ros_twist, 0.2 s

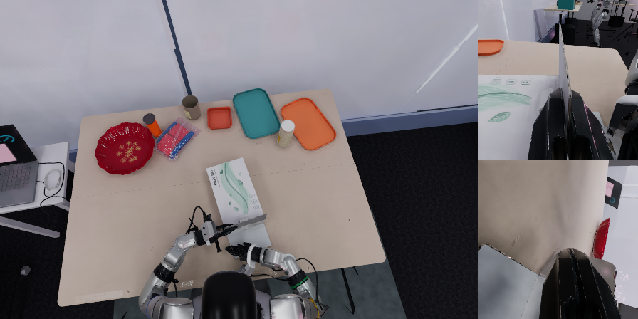R 183 18 49, 24 88 -42, 12 40 91, 0. L 246 -9 139, 27 -96 -5, -96 -28 2, 1. Camera 73 -32 1076, 41 0 -91, -4 -100 -1

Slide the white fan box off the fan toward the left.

right_twist: {linear: {x: 0.000, y: 0.000, z: 0.000}, angular: {x: 0.00, y: 0.00, z: 0.00}}
right_gripper: {position: 0.000}
left_twist: {linear: {x: -0.004, y: 0.006, z: -0.005}, angular: {x: 0.04, y: -0.03, z: 0.06}}
left_gripper: {position: 0.000}
